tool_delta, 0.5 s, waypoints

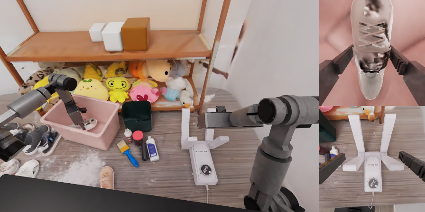R 204 473 354, -2 85 53, 100 1 3, 92. L -428 686 511, 0 100 -1, 57 -1 -82, 52. Base. Head 7 46. Camera 753, 0 72 69, 100 0 0

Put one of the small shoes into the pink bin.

R500500500500500500500 L501500533501500500459 B500500500 E499499
